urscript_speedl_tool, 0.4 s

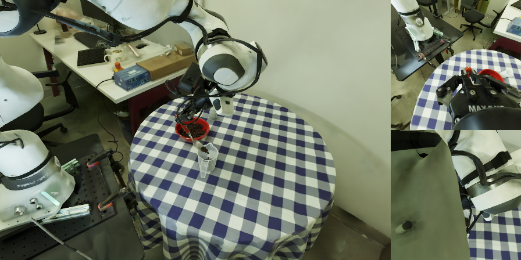R -58 439 572, -67 72 17, 24 -1 97, 18. Camera 672, 0 65 76, 100 0 0

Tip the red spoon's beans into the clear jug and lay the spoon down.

speedl(in_tool([-0.016, -0.001, -0.043, 0.00, 0.28, 0.00]), a=5)
rq_move(255)
